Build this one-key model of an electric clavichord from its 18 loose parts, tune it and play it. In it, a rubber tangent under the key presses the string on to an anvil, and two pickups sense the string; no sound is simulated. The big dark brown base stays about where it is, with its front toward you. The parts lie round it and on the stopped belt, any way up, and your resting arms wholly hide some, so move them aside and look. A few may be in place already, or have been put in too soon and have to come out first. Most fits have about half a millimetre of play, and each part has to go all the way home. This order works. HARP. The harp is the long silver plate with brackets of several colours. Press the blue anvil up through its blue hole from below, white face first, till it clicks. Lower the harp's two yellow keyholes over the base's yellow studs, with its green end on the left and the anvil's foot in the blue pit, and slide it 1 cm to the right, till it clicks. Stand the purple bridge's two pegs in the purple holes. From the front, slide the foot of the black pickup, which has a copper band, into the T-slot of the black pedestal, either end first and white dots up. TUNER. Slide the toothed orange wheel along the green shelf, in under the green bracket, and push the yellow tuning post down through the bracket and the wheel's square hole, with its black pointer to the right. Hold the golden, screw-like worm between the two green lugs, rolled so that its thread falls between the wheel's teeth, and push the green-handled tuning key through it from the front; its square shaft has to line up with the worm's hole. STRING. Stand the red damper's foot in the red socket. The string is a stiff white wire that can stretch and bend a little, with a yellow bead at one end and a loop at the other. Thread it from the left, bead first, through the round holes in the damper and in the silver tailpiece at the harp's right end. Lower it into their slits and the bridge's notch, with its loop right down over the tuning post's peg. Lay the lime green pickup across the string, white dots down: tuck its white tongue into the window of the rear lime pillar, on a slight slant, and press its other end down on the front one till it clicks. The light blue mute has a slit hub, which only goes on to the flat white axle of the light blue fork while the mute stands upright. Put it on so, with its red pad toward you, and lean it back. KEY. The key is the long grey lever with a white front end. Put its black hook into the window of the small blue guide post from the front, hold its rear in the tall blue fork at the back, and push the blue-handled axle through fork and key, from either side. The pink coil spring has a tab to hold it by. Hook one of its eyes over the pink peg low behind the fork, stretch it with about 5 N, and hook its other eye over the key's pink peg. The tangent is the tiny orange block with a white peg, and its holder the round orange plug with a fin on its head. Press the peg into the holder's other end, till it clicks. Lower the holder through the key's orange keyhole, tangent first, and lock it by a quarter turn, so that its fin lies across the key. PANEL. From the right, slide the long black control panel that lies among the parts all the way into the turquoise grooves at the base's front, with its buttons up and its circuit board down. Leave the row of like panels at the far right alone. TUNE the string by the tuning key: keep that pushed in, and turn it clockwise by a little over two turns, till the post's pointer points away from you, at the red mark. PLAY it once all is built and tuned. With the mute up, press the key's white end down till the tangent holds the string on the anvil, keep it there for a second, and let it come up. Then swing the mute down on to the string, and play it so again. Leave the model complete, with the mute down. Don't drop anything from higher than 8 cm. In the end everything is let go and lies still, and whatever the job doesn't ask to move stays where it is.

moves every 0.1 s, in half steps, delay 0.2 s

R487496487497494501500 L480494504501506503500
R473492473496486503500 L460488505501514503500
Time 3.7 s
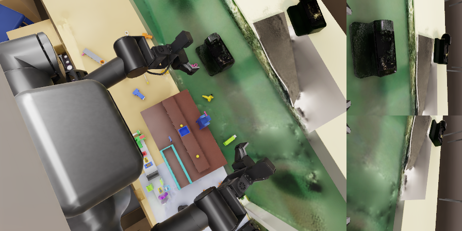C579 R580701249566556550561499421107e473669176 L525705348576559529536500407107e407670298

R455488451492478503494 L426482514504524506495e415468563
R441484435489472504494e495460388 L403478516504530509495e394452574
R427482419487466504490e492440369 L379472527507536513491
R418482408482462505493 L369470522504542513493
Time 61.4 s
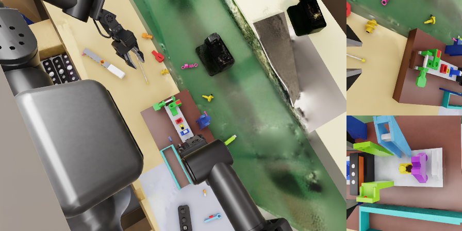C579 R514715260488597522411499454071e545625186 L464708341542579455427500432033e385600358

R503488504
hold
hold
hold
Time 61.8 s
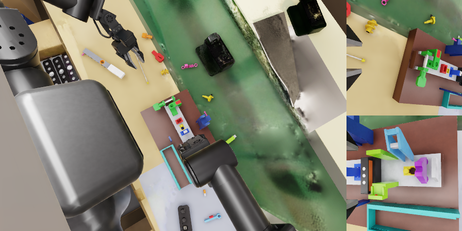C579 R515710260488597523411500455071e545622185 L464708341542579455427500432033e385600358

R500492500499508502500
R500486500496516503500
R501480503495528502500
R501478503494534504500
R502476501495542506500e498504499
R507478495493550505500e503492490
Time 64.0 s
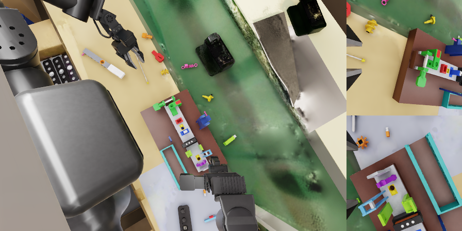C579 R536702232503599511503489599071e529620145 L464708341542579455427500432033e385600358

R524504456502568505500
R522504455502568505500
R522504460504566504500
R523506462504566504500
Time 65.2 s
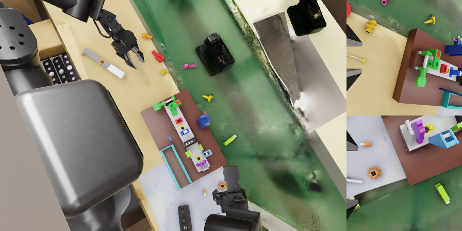C579 R550709213512598513599487502071e518628139 L464708341542579455427500432033e385600358

R491548496510558507500
R491542496509552504500
R505542494508558502500
R498550495511566505500
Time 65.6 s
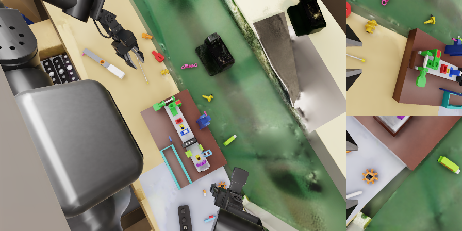C579 R550718213516598514591490460071e504647145 L464708341542579455427500432033e385600358

R496550496511562505500
R493548496511558505500
R492538498509548504500
R494532499507540504500e457518523
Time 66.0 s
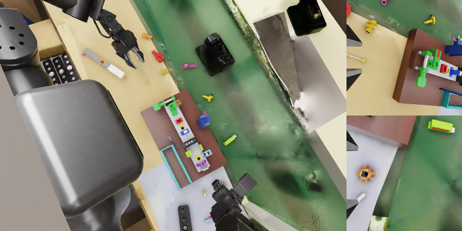C579 R551727212522597513566495425071e491659153 L464708341542579455427500432033e385600358

R496522498504526502500e483502498
R496518489501514503500
R496510494500506500500
R497506496
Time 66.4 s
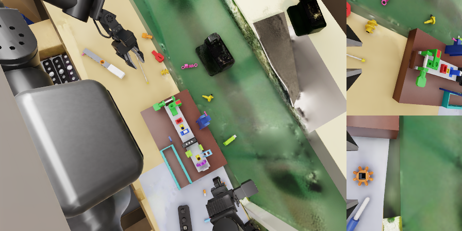C579 R550732212523597512547500412071e483663159 L464708341542579455427500432033e385600358

R496504498
hold
hold
R499520502499500502486
R503532504500500500486
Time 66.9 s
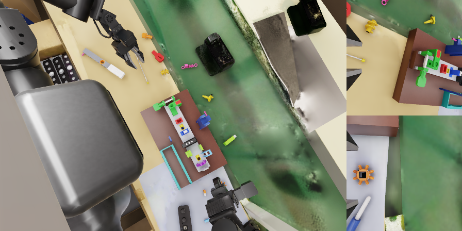C579 R550733212524596512545500411071e482663159 L464708341542579455427500432033e385600358

R504534502500498500490e522486478
R501522498e522486478
R500520496497498501492
R502518501499500502493
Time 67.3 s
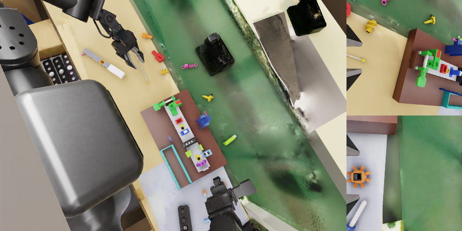C579 R551738212524596512545500411058e484662157 L464708341542579455427500432033e385600358

R502516501499500502495
R504514500e513492491
R504514500e514492489
R504514497
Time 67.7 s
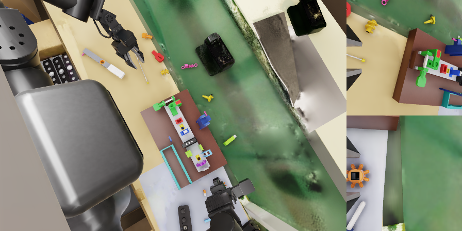C579 R551741213523597512545500411052e486661156 L464708341542579455427500432033e385600358

R501510498
R501508498
R501504498500500500473
R500502500500500500473
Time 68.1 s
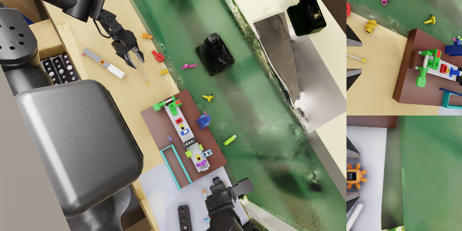C579 R551743213523597511545500411052e487661155 L464708341542579455427500432033e385600358

R502502496500500500481
R498504495500500500489
R498504495498500499489
R497504496497500501489
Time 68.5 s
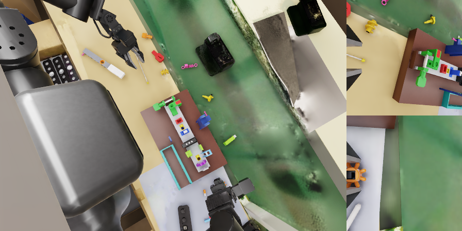C579 R552743213523596512545501411037e488660155 L464708341542579455427500432033e385600358

R497504496
R497504496
R496504496
R496504496
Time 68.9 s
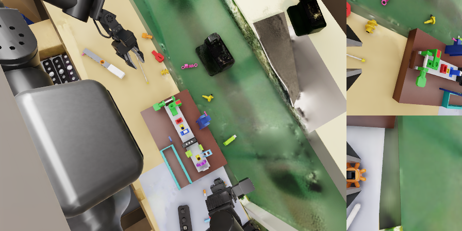C579 R552743213524596512545500411037e487660155 L464708341542579455427500432033e385600358

R497504496
R497504496
R497504496
R497504496
R496484496
R496462496
R494430513499488502490
R488414523498476504490
R493408532496472503490e544490502
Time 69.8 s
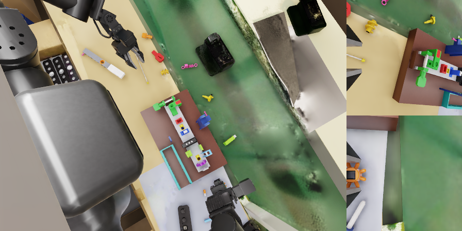C579 R550738213522597511547499412037e488660155 L464708341542579455427500432033e385600358

R493414532496472503490e554488504
R492422530495470502490
R489424530495472502490
R486414533494466504490e606430470
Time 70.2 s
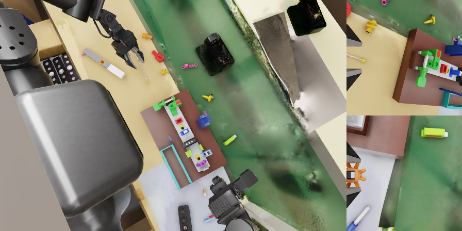C579 R546721219516598512563499422037e496658155 L464708341542579455427500432033e385600358

R481402538493460505490e631402469
R471414553490454502490
R459432578491450500490
R442464603496450500490
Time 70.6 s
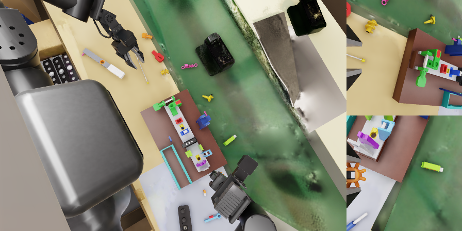C579 R541703227508599512580501440037e515647154 L464708341542579455427500432033e385600358

R441484614501452498490e571482605
R434496615502452501490
R436496615501452498490
R432496614503454499490
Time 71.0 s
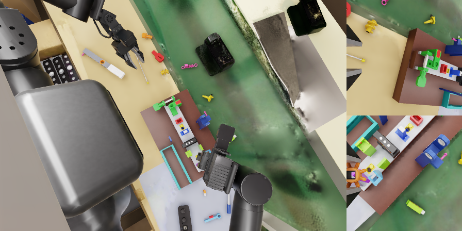C579 R528697247502599511596501471037e530642170 L464708341542579455427500432033e385600358

R433496612504454500490e523480625
R448508590506462501490e509484598
R467512571506468496490
R470528552506474501490
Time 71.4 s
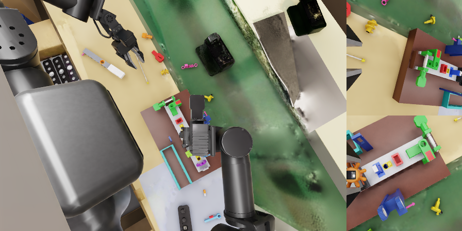C579 R514698269498599514600502503037e535641194 L464708341542579455427500432033e385600358

R471534546506476501490
R478538536507478499490
R474542534506478501490
R473546531506476501490e509480518
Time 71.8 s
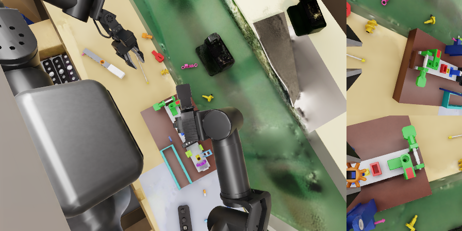C579 R509704280495598518598501521037e535640205 L464708341542579455427500432033e385600358

R471548532506476501490e520464523
R483546525505476498490
R485546526504478500490
R489536517503484499490
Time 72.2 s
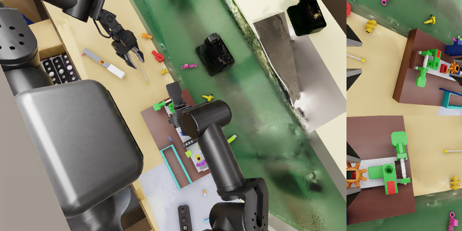C579 R503714288490597522593501536037e535637209 L464708341542579455427500432033e385600358

R495524511501490498490
R500510504
hold
hold
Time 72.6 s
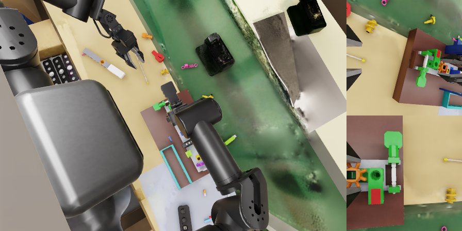C579 R501720291488596523589500545037e536635213 L464708341542579455427500432033e385600358

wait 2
R502506501
R500512500
R498510504
R496508504
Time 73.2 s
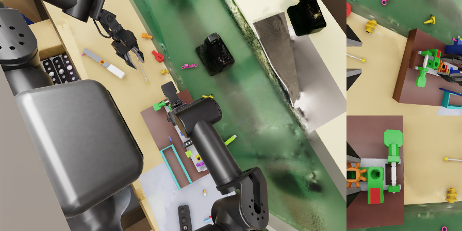C579 R501721291488597523589500545037e535635214 L464708341542579455427500432033e385600358

R495504506
R495504506
R495502506
R495502506
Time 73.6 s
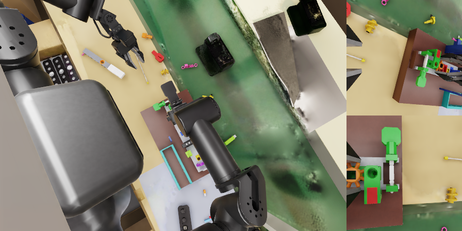C579 R501722292488597523589500545037e535635215 L464708341542579455427500432033e385600358

R496502503
hold
hold
hold
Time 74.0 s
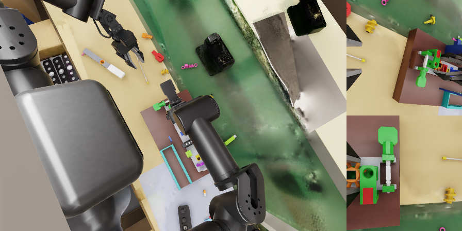C579 R500722293488597523589500545037e534635216 L464708341542579455427500432033e385600358

R496502498
R495500497
hold
hold
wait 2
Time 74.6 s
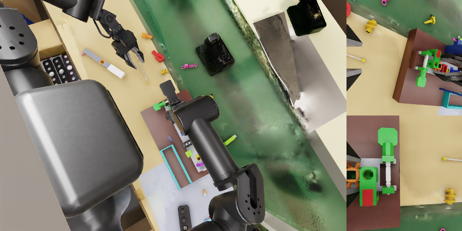C579 R500722293488597523589500545037e534636216 L464708341542579455427500432033e385600358

hold
R500500500500500500514
R501500498500500500506
R507500490500500500506
R510502485
R509502487
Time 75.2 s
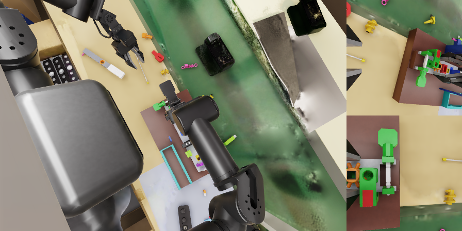C579 R500722293488597523589500545044e534636215 L464708341542579455427500432033e385600358

R508500488
R508498488
R509500487
R508500488
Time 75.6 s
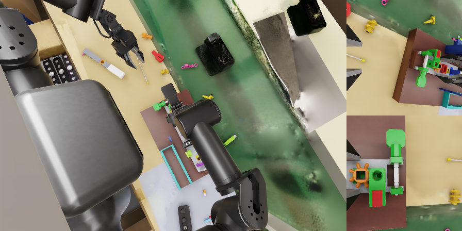C579 R501722290488597523589500545044e535635213 L464708341542579455427500432033e385600358

R505500494500500500487
R503500499500500500487
R501500503500500500490
hold
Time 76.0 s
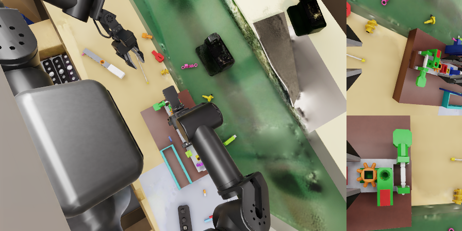C579 R502722288488597523589500545037e536635211 L464708341542579455427500432033e385600358

hold
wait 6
R498500504500500500494
R496500509500500500494
R494498513
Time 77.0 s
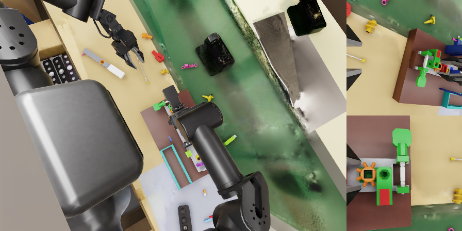C579 R502722288488597523589500545031e536635211 L464708341542579455427500432033e385600358

R492498516
R490498520
R488498519503500499506
R500500500500500500500
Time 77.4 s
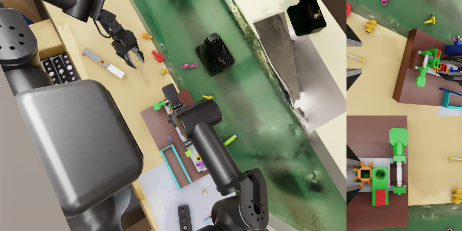C579 R501722290488597522589500545028e535635213 L464708341542579455427500432033e385600358

R500500500
R502500501501500498514
hold
R498500499500500500496
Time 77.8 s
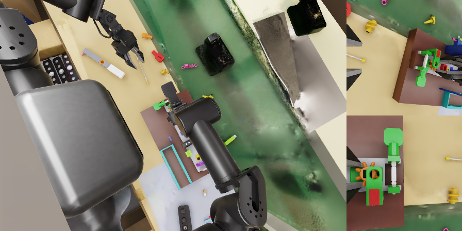C579 R501722292488597523589500545027e535635214 L464708341542579455427500432033e385600358

R498500499500500500489
R494500504500500500491
R491500509
R490500511
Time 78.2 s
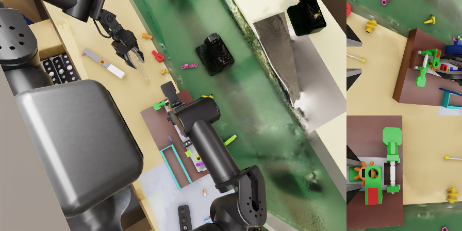C579 R501722292489597523589499545028e535635215 L464708341542579455427500432033e385600358

R496500509
R497500505
R498500504
R501500498499502502505
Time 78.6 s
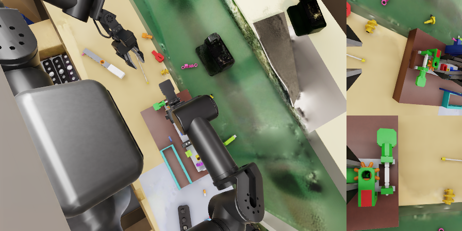C579 R499722294489597524589499546026e534636216 L464708341542579455427500432033e385600358

R504500493499502502505
R508494484500500500506
R508488479
R511472483
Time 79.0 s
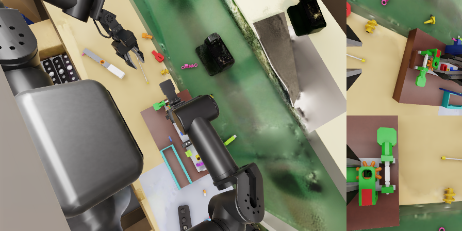C579 R500722293488597523589500545030e534636216 L464708341542579455427500432033e385600358

R511458487
R506468496
R504488500e509486500
Re506490501
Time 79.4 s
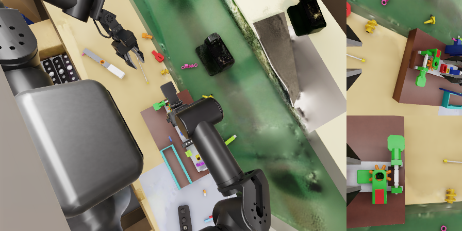C579 R501717290488597523589500545033e536634213 L464708341542579455427500432033e385600358

R504500500
hold
hold
hold
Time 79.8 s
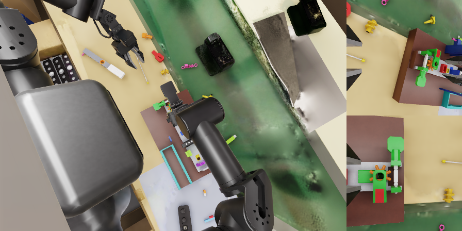C579 R501716290488596523589500546033e538632212 L464708341542579455427500432033e385600358

hold
R504490487502502501500 L519504494502498501500
R509480473504504502500 L536510487503494504500
R515462452505506503500 L566514475504492504500
R517450435507506504500 L585520469505492507500
R524444416510508503500 L608524458505492507500
R528446404512510504500e522460366 L619528454507490508500
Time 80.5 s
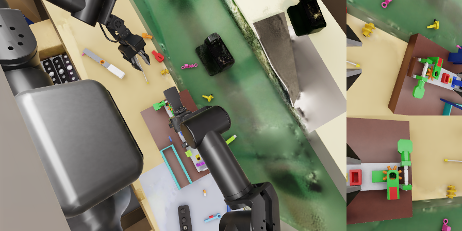C579 R504710283488596527591499542033e540631202 L472712339541582460431499428033e391603360

R531464393513510504500e507456347 L623528450509490509507
R536480386512510504500 L622528451509490509507
R529494378509510504500 L623528454509490509521
R528500377509512504500 L623530454509488509518
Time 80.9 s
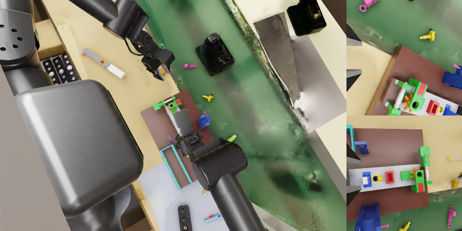C579 R510701264488593536593498536033e542624175 L494719331537587469439498421037e412612364

R527502375509512504500 L625530455509488509526
R527502375509510504500 L623530454508488511518
R526502377508510506500 L612528455509490509512
R527504375508512506500 L604526458507490508500
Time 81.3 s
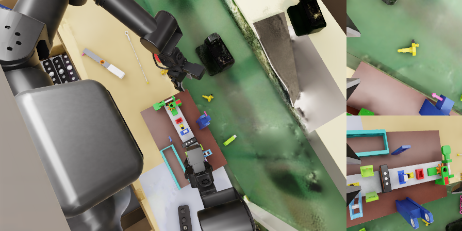C579 R518701241489589544596497529033e531612144 L517725323533592478447499415064e438622360

R530510377508514506500 L581522467505492507500
R531518375506514505500 L567516473504492504500
R530528385507512504500 L544512484503494504500
R525534396506510505500 L529508487
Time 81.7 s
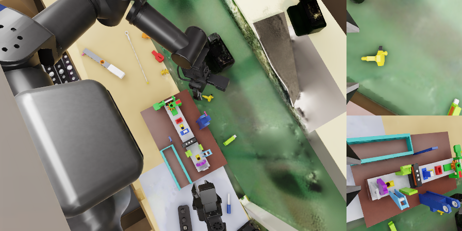C579 R524701217490585552597498522033e513599126 L536730316529595485453500412072e458628349

R517532417504508504500e493482496 L511504496
R515528434503508504500e502490501
R506520456
R503514472
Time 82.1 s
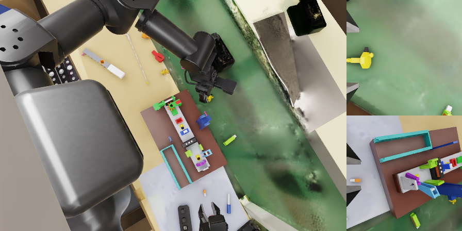C579 R530706199492581557599499516033e506594122 L541732314528595486455500411072e464629344

R498504490
R497502496
R496500500
R496500500
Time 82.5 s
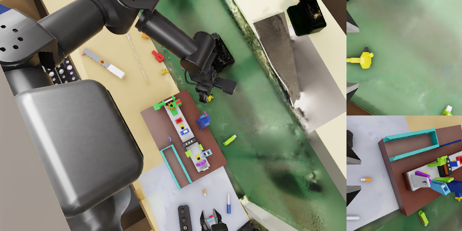C579 R531708194492581558599500514033e506593122 L541732314528595486455500411072e464629344

R495500502
R496500503
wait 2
L503518499502500501486
L505530498501500503486
L504532491499502502490
L503522495
